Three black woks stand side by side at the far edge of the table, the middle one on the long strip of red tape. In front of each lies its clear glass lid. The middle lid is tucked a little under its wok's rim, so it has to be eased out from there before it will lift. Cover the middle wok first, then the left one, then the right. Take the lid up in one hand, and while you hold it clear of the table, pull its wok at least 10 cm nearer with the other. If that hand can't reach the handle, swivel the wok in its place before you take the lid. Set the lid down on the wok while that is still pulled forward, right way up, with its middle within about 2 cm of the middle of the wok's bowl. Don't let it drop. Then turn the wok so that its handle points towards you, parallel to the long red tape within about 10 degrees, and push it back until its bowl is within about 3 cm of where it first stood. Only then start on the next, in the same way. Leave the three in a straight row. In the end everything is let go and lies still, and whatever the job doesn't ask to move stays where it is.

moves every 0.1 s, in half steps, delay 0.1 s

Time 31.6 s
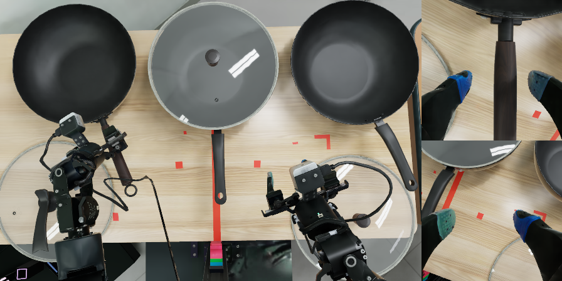C584 R532658252474571566593499537066e581623175 L429693268501592539586480547065e438641194

L506504502501500498460
L504502501500500500460
L504500501500500500467
L501502498500500500475
L501502498497500501475
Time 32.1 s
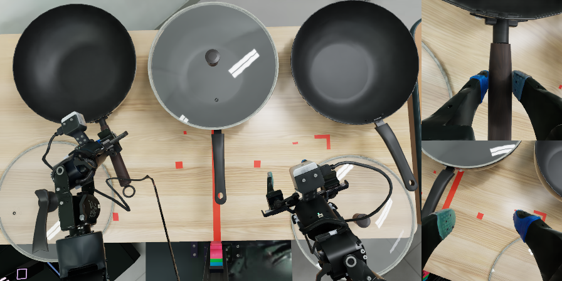C584 R532658252474571566593499537066e581623175 L430693269502592540586478546025e439641195

L500500500500500500475
L507502503499498502490
L515502506
L534502518500490500490
L547500529500486500490
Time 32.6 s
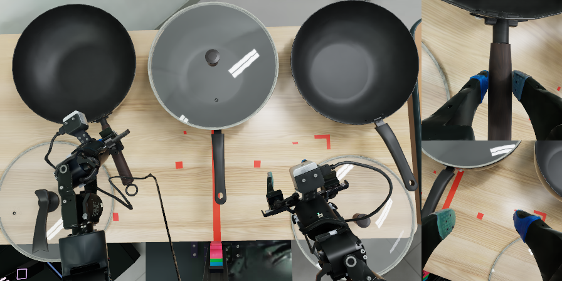C584 R532658252474571566593499537066e581623175 L431693270500592539585479549025e441641196

L555500535501482498490
L554500536501480496490
L542498529501486496490
L531498521501492498490
L517498511501500498521
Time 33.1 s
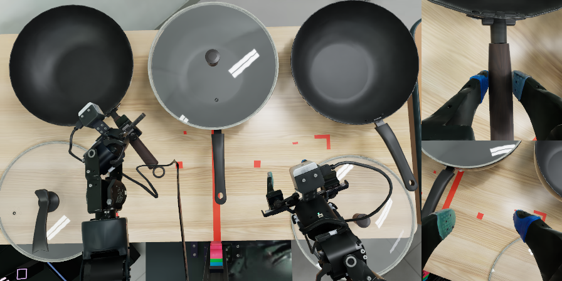C584 R532658252474571566593499537066e581623175 L440694276492592538575480563025e448640202

L515500506501502498521
L509498504501502498518
L504498501
hold
hold
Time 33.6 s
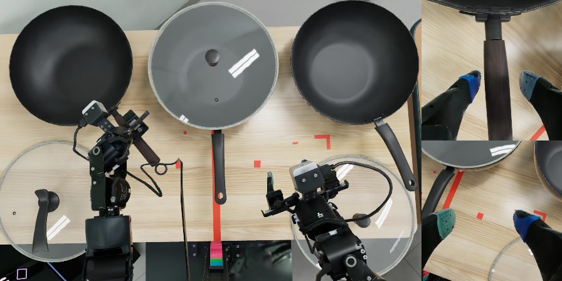C584 R532658252474571566593499537066e581623175 L442694277493592539575480563045e449640203

hold
L499480497500500500521
L497462492500500500521
R482504502499498502500 L476456478504504501512
R462510504497498503500 L454462463504504506500e484518459
R440514504493496508500 L445482448502506507500e486520449
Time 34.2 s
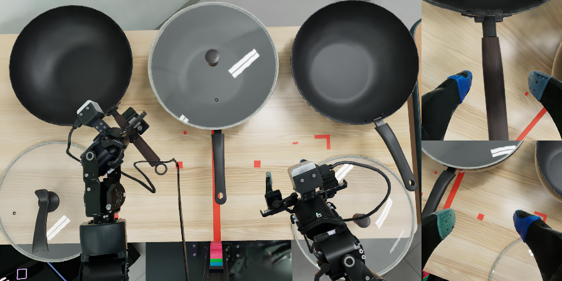C584 R530658252473570566593500538066e580624176 L440687275494592539576479561065e447641200

R434520504488494508500 L447488449504508506500
R431520505488492508500 L444496446503512508500
R431520505487492510500 L440498444503512510500
R431520505487492510500 L442502445503512510500
R431520505487492510500 L443502448505512510500
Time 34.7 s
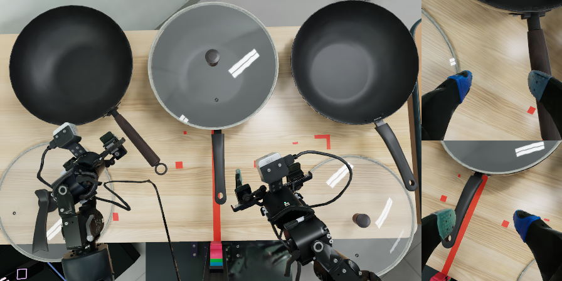C584 R514663254464572559590511542066e571634183 L428685262493590543583482553065e441644187

R429520504486490509500 L441504447505514510500
R432520503485490511500 L441504447505514510500
R431520505485490511500 L440504446504514512500
R432522503485490511500 L441504447504514512500
R430520503485488511500 L442504445504514512500
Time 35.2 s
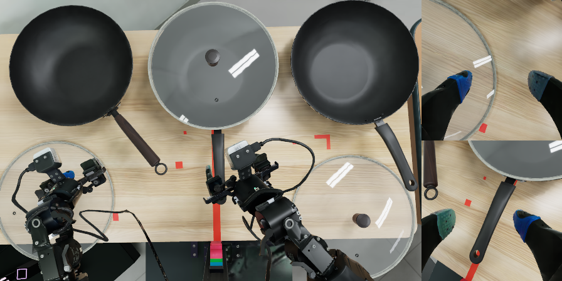C584 R497667255452574548585525546066e560639191 L415687250492588547590486540065e435642173

R430520503486490509500 L442504445504514512500
R429518504487490510500e444512523 L442504445505514510500
R429518504487490512500 L441504447505514510500
R431520505487490510500 L440506444502512512500
R436516509490492509500 L444506446501510509500
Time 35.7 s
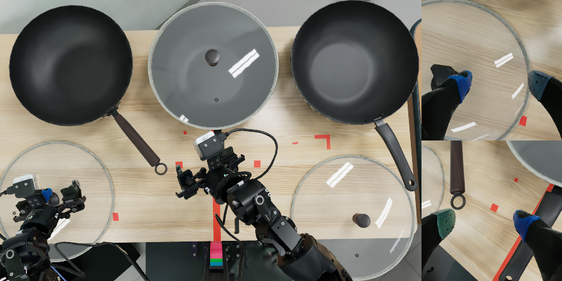C584 R480673256441573535578539549066e548642196 L403687238491584553596493527065e430638161

R457508507495496507500 L463502464500506504500
R463506507496496505500 L467502470500504504500
R463506507496496505500 L470500473502506505500
R458504507498496506500 L465502469500504506500
R465504506499496504500e489490523 L472502474500504504500
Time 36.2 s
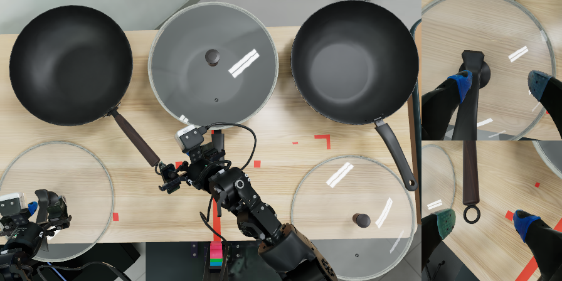C584 R470676257436572528574546549066e540642201 L394688230491583555598496521065e428634156

R481500503e502490522 L482500485
R487498506 L484500487
R488502508500500500500 L485498488499502502500
R484502507 L482498486
R481498505 L484498487500502504500
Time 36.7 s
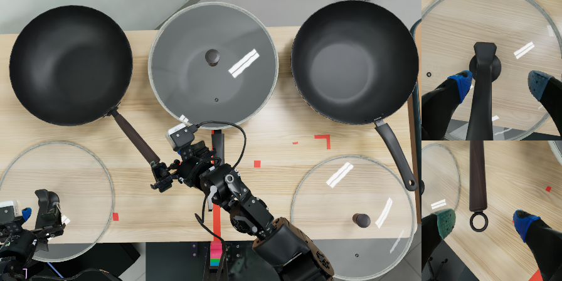C584 R465677257435572525572548549066e538640204 L391689226492583555598498518065e427632155

R481498505501498503500e497490518 L484498487
R483500506e500488522 L484500485e484482492
R491498507 L485500490499502502500e481480493
R498500506 L492500493
R499498504 L498502495
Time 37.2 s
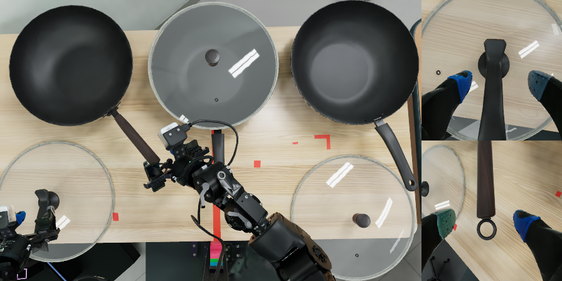C584 R461677257433570524570550550066e536639206 L388688224491582557598499517065e425630153

R498496506
R499496504
R499496504
R499496504
R499496504
R499498502
hold
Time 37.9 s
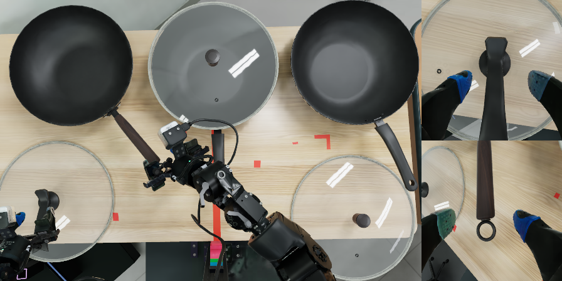C584 R461677258433570525571549551066e536639207 L388688224491582556599499517065e424629154

hold
R489516500499496502500 L494516504500502500500
R480532503499494502500 L490534509500504500500
R472544500498492499500 L489548513499504502500
R470544499498494499500 L492550514499504502500
R479536498 L496540511e488500532
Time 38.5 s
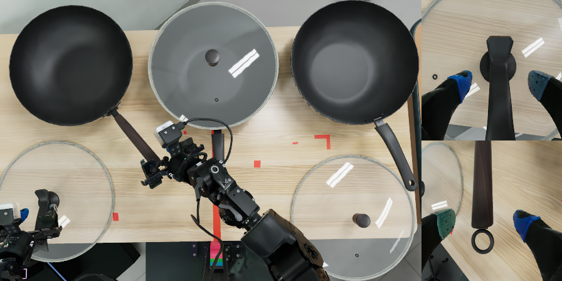C584 R457683258432570522569550552066e532638208 L386695225492582557599500514065e423631157

R488526497e488490515 L497526507e487496523
R496512500501498498460e497492512 L497512503498500499460
R499504502503498499460 L499504504500500500460
R501500503500500500460 L497498503500500500460
R500500500500500500467 L499498504500500500467
